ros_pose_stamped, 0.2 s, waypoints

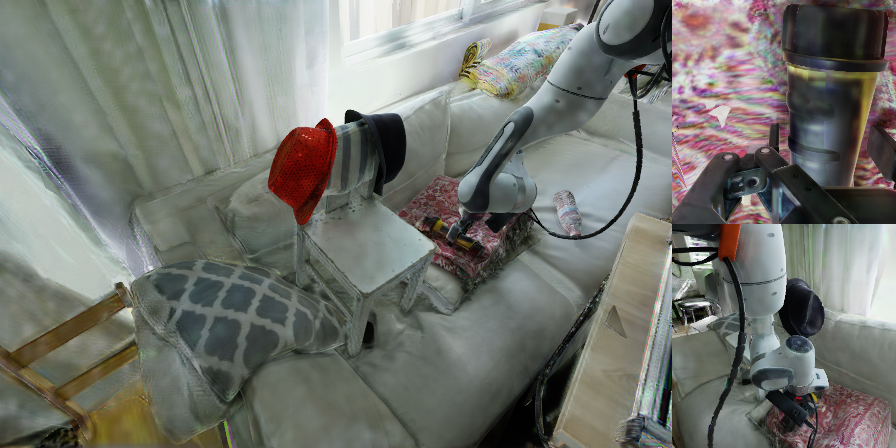R 510 -190 99, 17 13 -98, 8 99 14, 67. Camera 269 573 884, 52 -51 -69, -74 -67 -7
pose: {position: {x: 0.5105, y: -0.1897, z: 0.0987}, orientation: {x: 0.045, y: 0.994, z: 0.067, w: 0.080}}
gripper: {position: 0.0673}

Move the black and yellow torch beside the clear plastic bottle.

pose: {position: {x: 0.4957, y: -0.2305, z: 0.1799}, orientation: {x: 0.046, y: 0.994, z: 0.068, w: 0.079}}
gripper: {position: 0.0271}
